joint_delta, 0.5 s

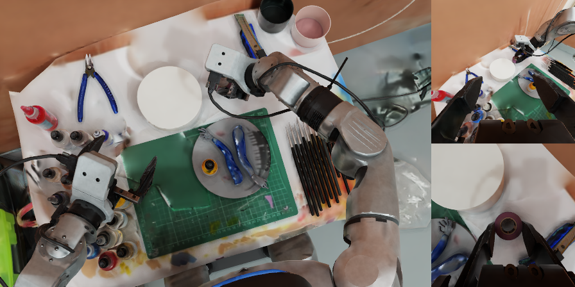R joints -68 -33 64 39 47 34 32, 384 -74 27, 32 45 -83, 81 -58 -1, 40. L joints 30 101 25 -41 -89 11 0, 270 118 191, 68 -58 -45, -64 -77 2, 82. Camera 140 13 866, 15 -4 -99, -28 -96 0

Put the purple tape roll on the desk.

R506513510527488481510489 L513565445501511392514500
